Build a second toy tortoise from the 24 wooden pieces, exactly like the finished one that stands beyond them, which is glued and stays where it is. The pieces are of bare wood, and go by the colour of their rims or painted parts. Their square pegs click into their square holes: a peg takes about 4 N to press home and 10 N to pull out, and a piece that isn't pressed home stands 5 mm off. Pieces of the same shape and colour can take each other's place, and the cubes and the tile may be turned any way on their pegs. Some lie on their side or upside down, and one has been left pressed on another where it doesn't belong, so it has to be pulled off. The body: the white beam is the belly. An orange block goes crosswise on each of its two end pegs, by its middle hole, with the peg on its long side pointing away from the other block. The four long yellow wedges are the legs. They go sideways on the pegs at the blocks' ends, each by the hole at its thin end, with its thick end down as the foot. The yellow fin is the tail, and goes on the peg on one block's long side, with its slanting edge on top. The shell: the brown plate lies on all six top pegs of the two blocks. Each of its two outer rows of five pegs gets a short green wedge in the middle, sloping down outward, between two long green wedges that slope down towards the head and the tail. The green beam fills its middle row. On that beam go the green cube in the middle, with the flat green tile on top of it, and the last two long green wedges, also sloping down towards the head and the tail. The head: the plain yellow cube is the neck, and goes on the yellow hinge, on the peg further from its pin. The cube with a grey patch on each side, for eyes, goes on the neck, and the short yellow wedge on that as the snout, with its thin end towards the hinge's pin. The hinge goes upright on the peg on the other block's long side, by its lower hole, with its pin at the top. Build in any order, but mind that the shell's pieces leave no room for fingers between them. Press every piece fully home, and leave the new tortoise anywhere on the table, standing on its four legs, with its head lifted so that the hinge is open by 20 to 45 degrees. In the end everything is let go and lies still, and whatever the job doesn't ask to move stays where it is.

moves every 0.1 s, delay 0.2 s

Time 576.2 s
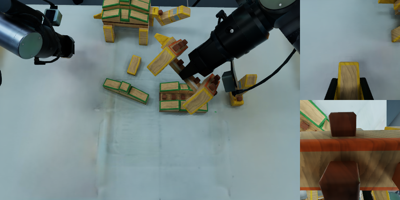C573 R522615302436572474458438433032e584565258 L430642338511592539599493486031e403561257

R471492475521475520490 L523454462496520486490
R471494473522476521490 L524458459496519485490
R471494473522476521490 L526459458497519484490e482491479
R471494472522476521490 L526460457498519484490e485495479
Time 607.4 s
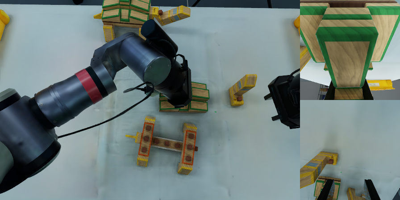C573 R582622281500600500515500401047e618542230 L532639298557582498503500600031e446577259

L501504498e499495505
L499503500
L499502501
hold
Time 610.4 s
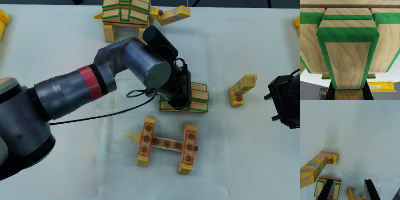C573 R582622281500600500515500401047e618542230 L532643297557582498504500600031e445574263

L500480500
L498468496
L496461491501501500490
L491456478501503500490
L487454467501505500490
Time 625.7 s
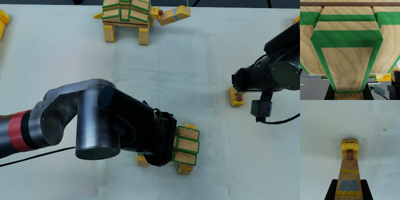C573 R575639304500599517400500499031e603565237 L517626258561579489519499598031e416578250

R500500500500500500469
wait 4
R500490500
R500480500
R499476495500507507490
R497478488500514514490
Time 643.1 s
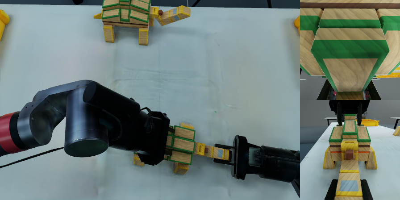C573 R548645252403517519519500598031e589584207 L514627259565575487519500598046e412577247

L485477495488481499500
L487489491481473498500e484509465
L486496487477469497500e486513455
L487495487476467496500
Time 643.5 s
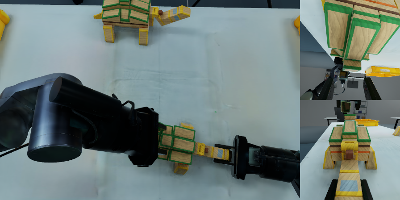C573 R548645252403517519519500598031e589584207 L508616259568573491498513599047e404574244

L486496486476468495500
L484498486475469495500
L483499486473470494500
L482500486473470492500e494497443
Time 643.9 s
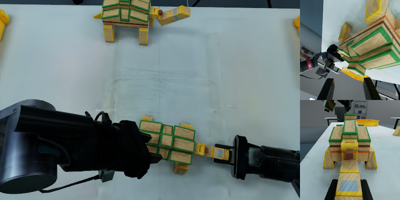C573 R548645252403517519519500598031e589584207 L502615254573568500457547577047e399577225

L481502485473471491500e496493440
L483502484472471490500
L482502485472471490500
L482502485472470489500
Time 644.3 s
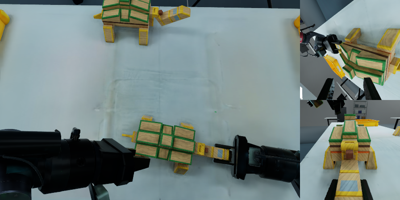C573 R548645252403517519519500598031e589584207 L494615249579561507440574530047e395575204

L482502485472470489500
L481503485472471490500
L481504486472471490500
L481504486471471489500e518479456
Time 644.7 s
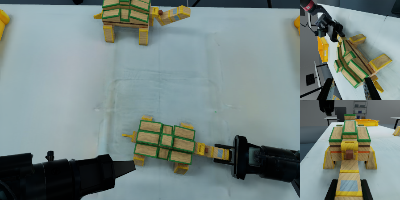C573 R548645252403517519519500598031e589584207 L487616243582555518451583473047e395567184

L481505486471472487500e521480461
L482506487472472486500
L482507488472473485500
L483507489471474484500
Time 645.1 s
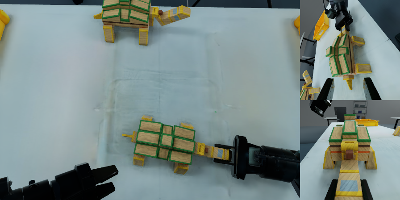C573 R548645252403517519519500598031e589584207 L479618238581551528484566427047e400558169

L484509490472476483500
L485509491474477483500
L488508492479481485500
L490506494483484487500
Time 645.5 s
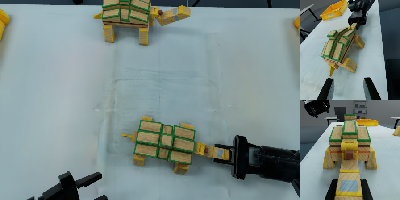C573 R548645252403517519519500598031e589584207 L473620233581546537522535409047e405553162

L493504496487488491500e494494502
L495503498492492495500e487493506
L499501497496498497500
hold
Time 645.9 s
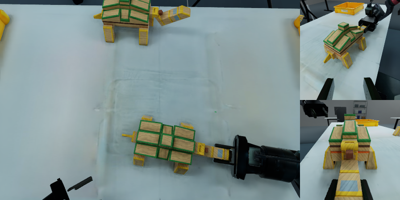C573 R548645252403517519519500598031e589584207 L469623231579542544548503412047e406551159

hold
hold
hold
R502498499499500495490
R503496499499500490490
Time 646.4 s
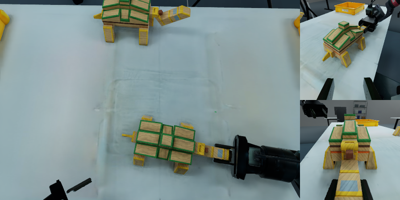C573 R548645252403517519519500598031e590583206 L468624230579542544549500413047e404550160

R505495495498499488490
R505494495497499488490
R504494496498499487490
R504494496498500487490
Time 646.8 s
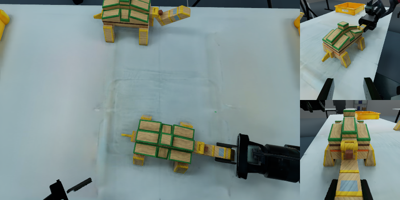C573 R549643253406530518519500598031e594580198 L468623230579542544549500413047e404550160

R504494496498500487490e525474489
R504494496498499487490e541459505
R503494494497499487490
R503495493496499487490
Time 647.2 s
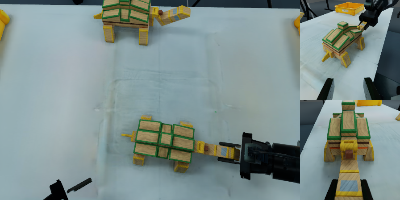C573 R550641253413545518520499598031e600573192 L468623230579542544549500413047e404550160

R502495493496498487490e535447543
R502494495497498487490
R502494496498498488490
R502495496498498491490e508467537
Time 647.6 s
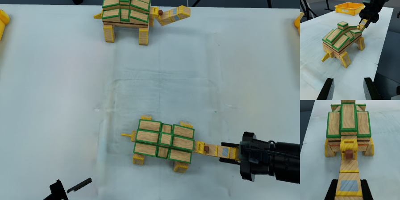C573 R551639253422560517521500598031e617552203 L468623230579542544549500413047e404550160

R502497498499499495490
R502499499
hold
hold
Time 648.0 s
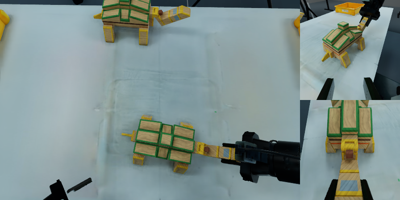C573 R552636252430570514519500598031e621540217 L468623230579542544549500413047e404550160

hold
R501501499500500500517
R500501499500500500517
R500501499499500500515
hold
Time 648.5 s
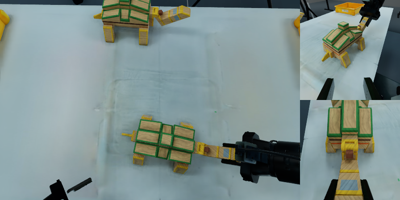C573 R552636252430570514519500598039e622539217 L468623230579542544549500413047e404550160

hold
hold
hold
R508493499
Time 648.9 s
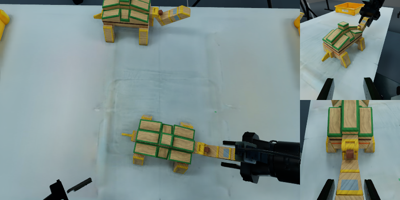C573 R552637252430570514519500598047e622539217 L468623230579542544549500413047e404550160

R515485497
R522478494
R524475491500502500500
R516476475503513504500
R506479457505523509500e497485430
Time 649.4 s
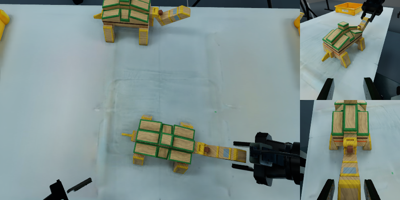C573 R558630251430570514519499598047e623533212 L468623230579542544549500413047e404550160

R501486439504530513500e482499397
R501490432505533515500e462506381
R501497440505530514500e451511398
R501503455504524512500
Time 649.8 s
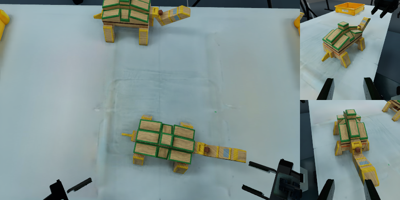C573 R559622235428558539545495589047e619529189 L468623230579542544549500413047e404550160

R499505473504516509500
R499506481502511506500
R500503492501505503500e481508483
R500501498e489504490
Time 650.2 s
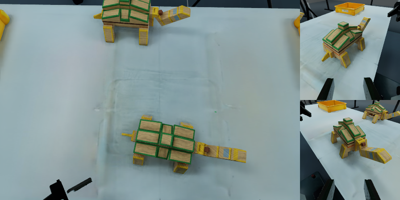C573 R559623218435544563569499572047e603533162 L468623230579542544549500413047e404550160

hold
hold
hold
hold
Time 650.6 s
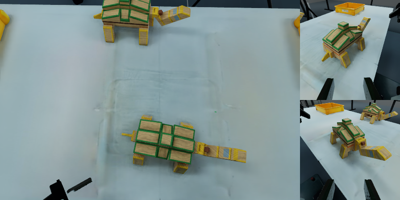C573 R559623217436542565571500570047e599535158 L468623230579542544549500413047e404550160

hold
hold
hold
hold
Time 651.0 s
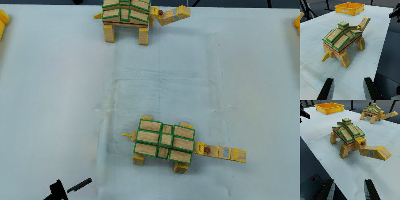C573 R559623217436542565571500570047e599535158 L468623230579542544549500413047e404550160

hold
hold
hold
hold
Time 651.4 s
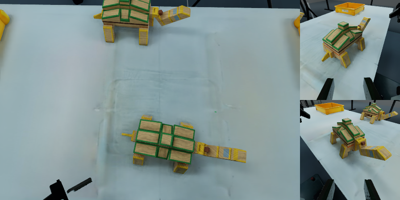C573 R559623217436542565571500570047e599535158 L468623230579542544549500413047e404550160

hold
hold
hold
hold
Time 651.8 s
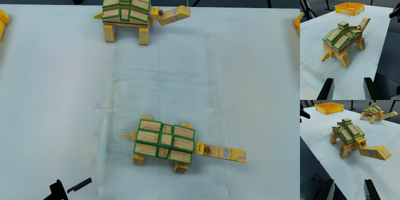C573 R559623217436542565571500570047e599535158 L468623230579542544549500413047e404550160

done
